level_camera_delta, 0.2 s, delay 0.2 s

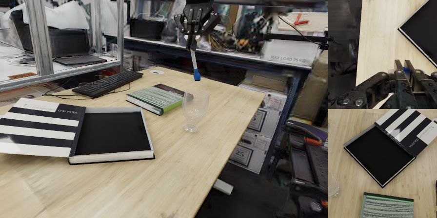R 82 70 578, -10 90 -43, -86 13 49, 9. Camera 359, 4 42 91, 99 -10 0

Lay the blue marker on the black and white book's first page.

R440516490524494492491
